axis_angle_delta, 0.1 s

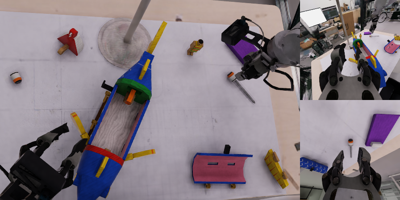R 445 -306 66, 6 5 -100, 65 -76 0, 45. L 253 158 240, 77 -63 -4, -63 -76 -18, 29. Camera 147 199 852, 26 -28 -92, -8 -96 27

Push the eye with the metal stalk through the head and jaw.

right position: 0.0 0.0 0.0; rotation: 0.44 0.87 0.22 0.1; gripper: 4.4
left position: 0.1 -0.1 0.5; rotation: -0.48 0.83 0.27 5.5; gripper: 2.8
